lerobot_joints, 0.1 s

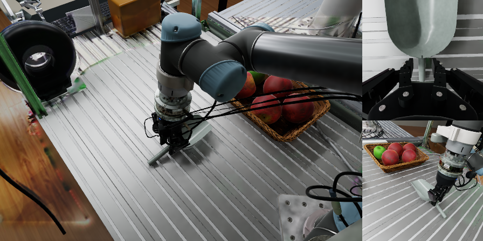R joints 0 -88 113 -114 -83 92, 460 150 39, 0 12 -99, -100 3 0, 40. Camera 121 391 712, 46 -39 -80, -64 -77 1
{"j1.pos": -0.4, "j2.pos": -88.5, "j3.pos": 112.7, "j4.pos": -114.2, "j5.pos": -82.9, "j6.pos": 92.4, "grip.pos": 45}

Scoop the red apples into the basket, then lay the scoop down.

{"j1.pos": -1.2, "j2.pos": -91.0, "j3.pos": 108.0, "j4.pos": -107.0, "j5.pos": -83.8, "j6.pos": 91.5, "grip.pos": 43}
